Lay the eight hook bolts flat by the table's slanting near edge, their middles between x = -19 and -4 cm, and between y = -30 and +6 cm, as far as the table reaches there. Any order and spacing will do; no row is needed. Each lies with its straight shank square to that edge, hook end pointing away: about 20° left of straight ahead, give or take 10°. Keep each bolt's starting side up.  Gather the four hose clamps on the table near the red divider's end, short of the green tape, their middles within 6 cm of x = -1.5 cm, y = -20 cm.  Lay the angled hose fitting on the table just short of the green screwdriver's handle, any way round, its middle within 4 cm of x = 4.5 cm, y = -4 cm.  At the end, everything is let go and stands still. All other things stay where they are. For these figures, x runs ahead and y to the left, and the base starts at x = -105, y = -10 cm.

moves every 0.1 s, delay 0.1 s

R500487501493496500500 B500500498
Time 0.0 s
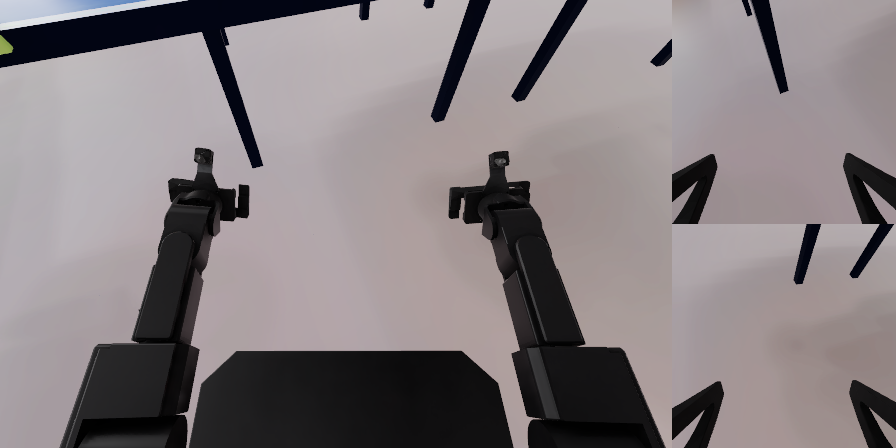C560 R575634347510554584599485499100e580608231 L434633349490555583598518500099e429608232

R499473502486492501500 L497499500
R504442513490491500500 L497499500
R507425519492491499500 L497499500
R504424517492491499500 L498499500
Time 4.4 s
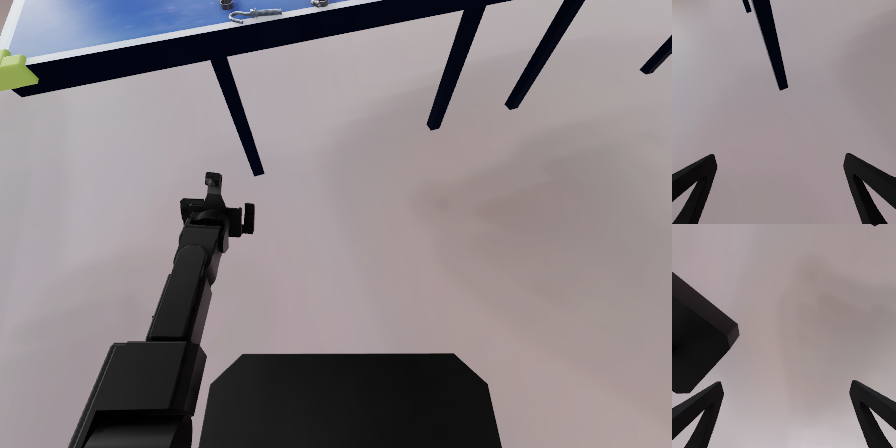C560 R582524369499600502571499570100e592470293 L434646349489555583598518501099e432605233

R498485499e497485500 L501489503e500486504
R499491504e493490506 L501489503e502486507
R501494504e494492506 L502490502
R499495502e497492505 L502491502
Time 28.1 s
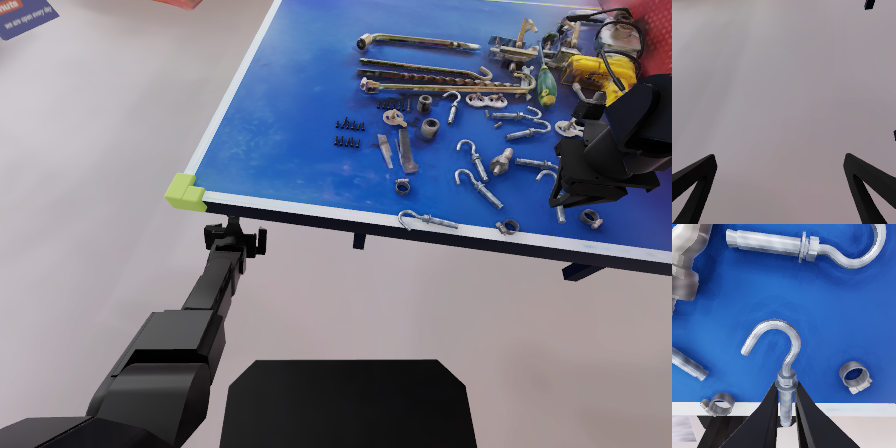C560 R580594313500600504599500487013e631511271 L432673349489555583598518501099e433601247

R500515496
R501513497
R502512498
R502510497498501499514
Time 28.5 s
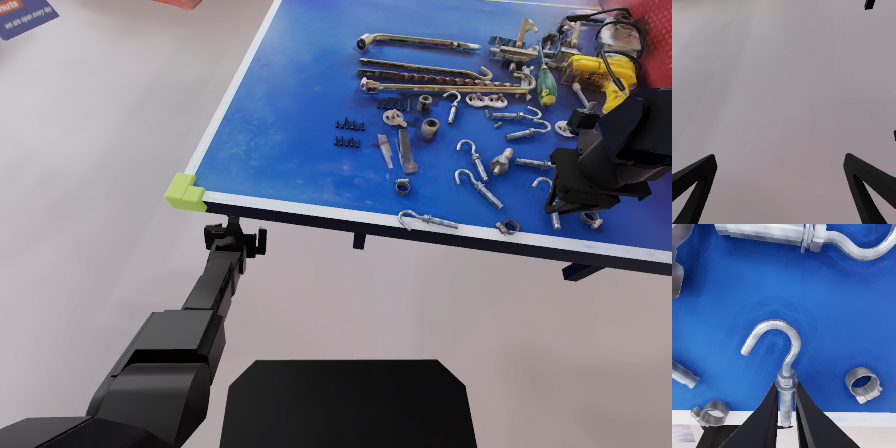C560 R581596313500600503599500487013e631513271 L432673349489555583598518501099e433601247

R502509497498501499507
R501508497498501499505
R501507497
R501508497
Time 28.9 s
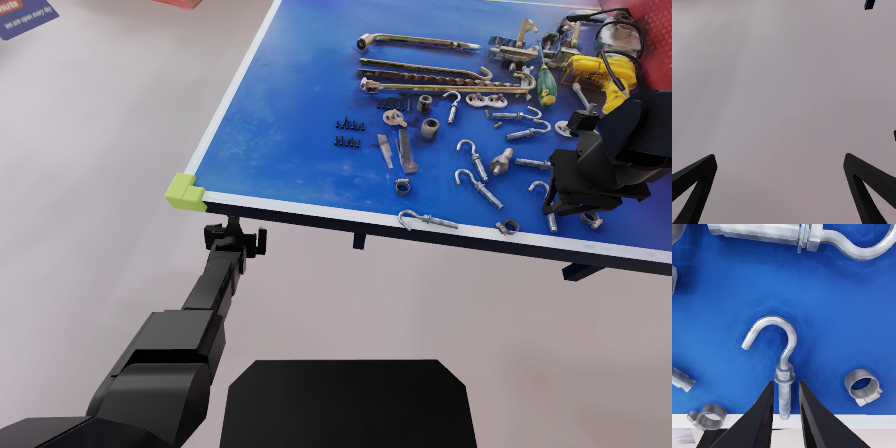C560 R581596313501600503599500486020e631513272 L432673349489555583598518501099e433601247

R500508497
R500495498
R499481499
R492471504501498500524
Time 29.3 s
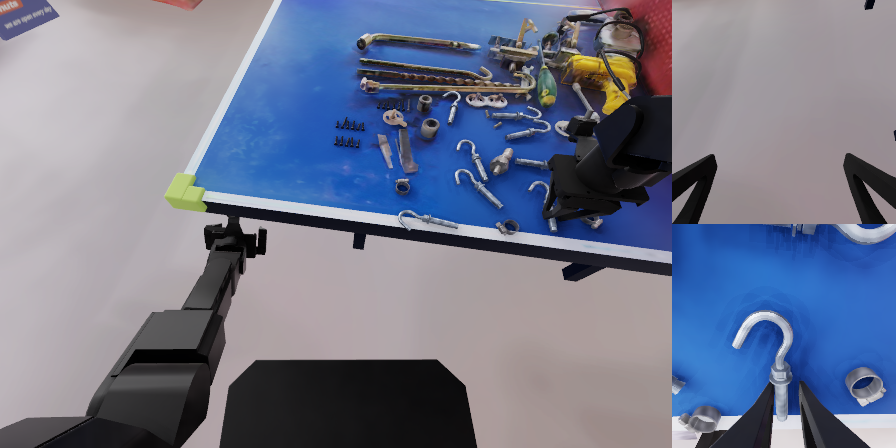C560 R582597311501600499599498484020e630513272 L432673349489555583598518501099e433601247

R484467508503496501524e497489504
R473476508502495501514e490497515
R463483511503494500500
R464488511503494500500
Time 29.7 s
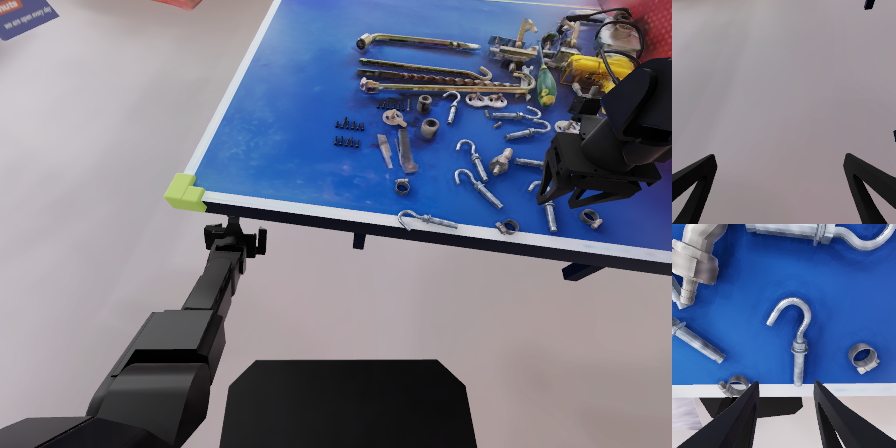C560 R574592313501600499599499486043e628516276 L432677349489555583598518501099e433605247

R464491509502494500500
R465494509502496500500
R460496509501495501500
R474497506501497501500
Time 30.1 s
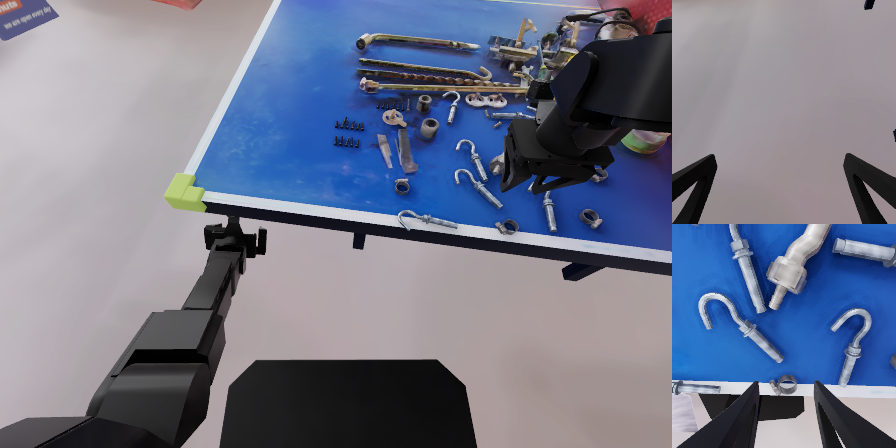C560 R559590317501600501600499493043e619517286 L432677349489555583598518501099e433605247

R477501504500498500500
R473502505
R463501508500498500500
R472500505500497501500
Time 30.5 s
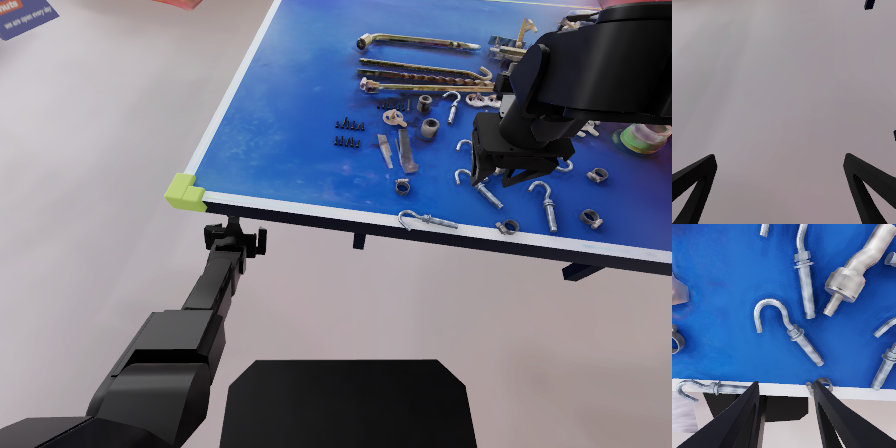C560 R548585319501600502600499495043e611515294 L432673349489555583598518501099e433601247

R477500505500498500500
R475501507499499500500
R466501509
R473501505
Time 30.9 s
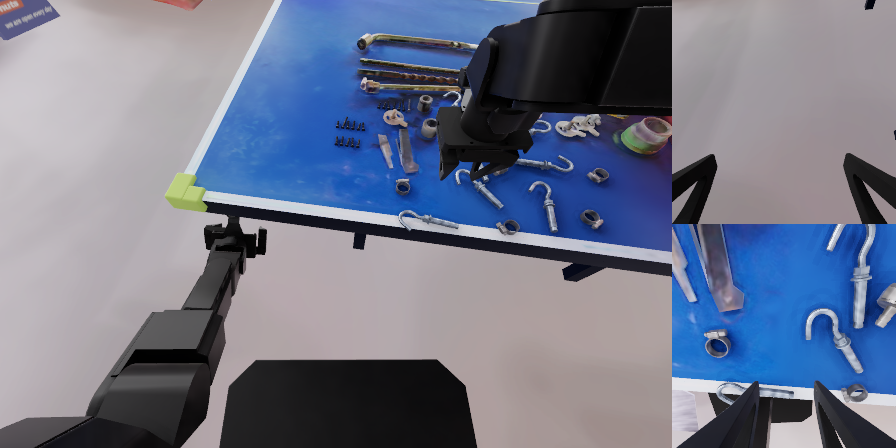C560 R535585322500600502600500499043e601516301 L432673349489555583598518501099e433601247

R481501504500499500500
R483502504500499499500
R482501505
R482501503500498500500
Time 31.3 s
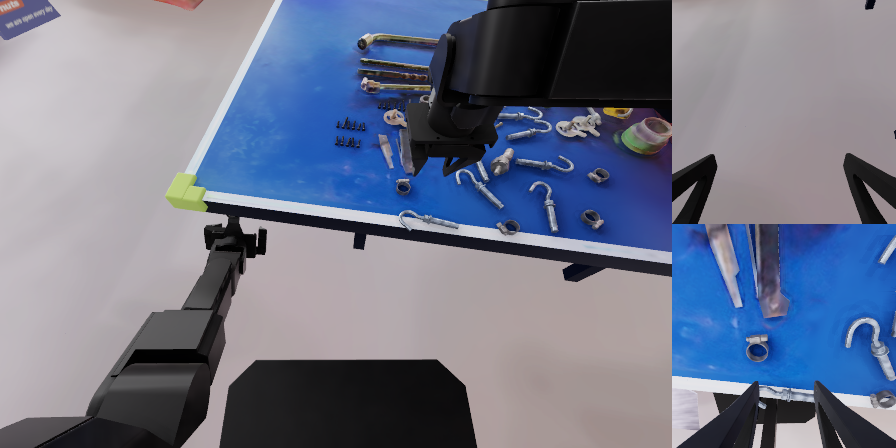C560 R529585323501600502600499500043e594517305 L432673349489555583598518501099e433601247

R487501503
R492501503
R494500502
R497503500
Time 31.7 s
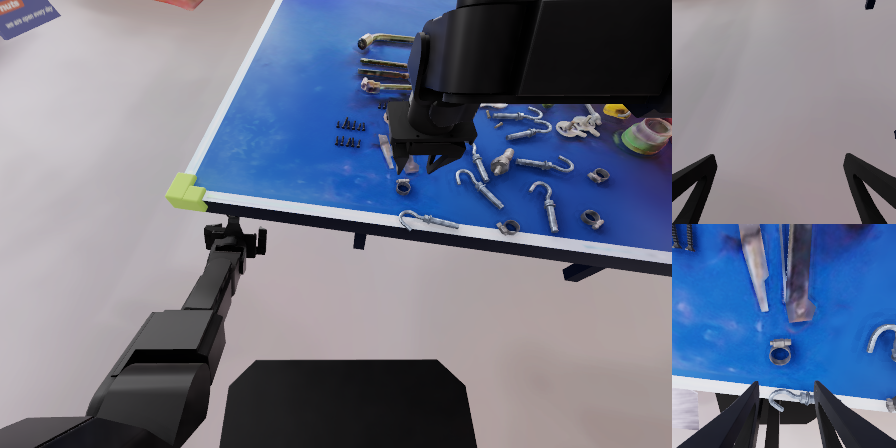C560 R525585324500600502600500502043e590518307 L432673349489555583598518501099e433601247

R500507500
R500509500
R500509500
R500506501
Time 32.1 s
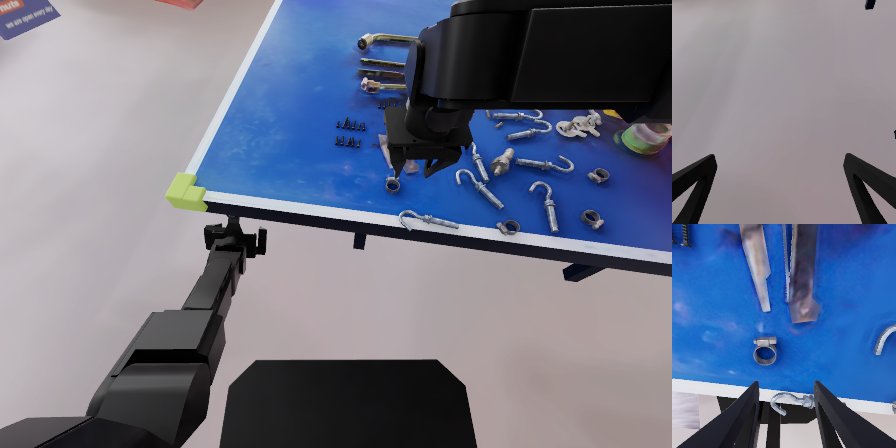C560 R525588324501600501600499501043e589519307 L432673349489555583598518501099e433601247

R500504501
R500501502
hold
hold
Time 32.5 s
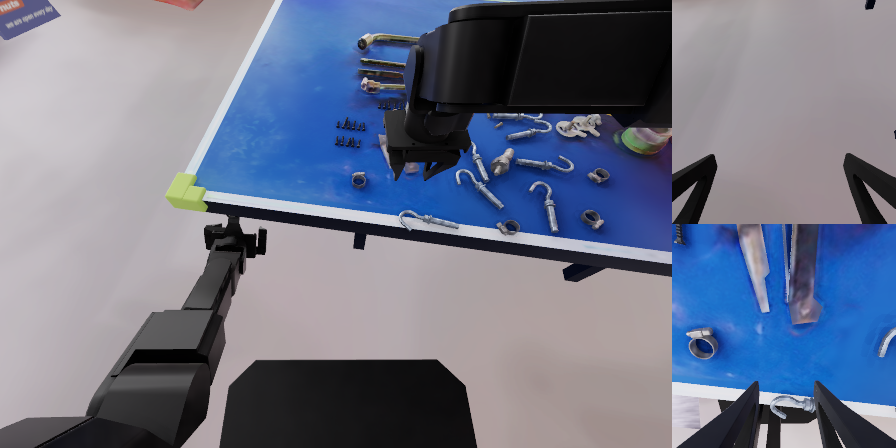C560 R525589324500600501600500501043e589520307 L432673349489555583598518501099e433601247

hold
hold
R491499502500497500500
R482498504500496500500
